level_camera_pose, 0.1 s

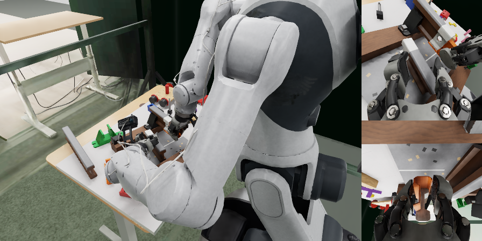R -15 628 739, -19 96 19, -75 -1 -66, 35. L -115 596 688, 17 31 93, 91 -41 -3, 45. Camera 698, 0 60 80, 100 0 0
R496657435481596519425499434035 L471649422517531593591459497045

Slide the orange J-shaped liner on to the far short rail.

R496657435482596519425499434049
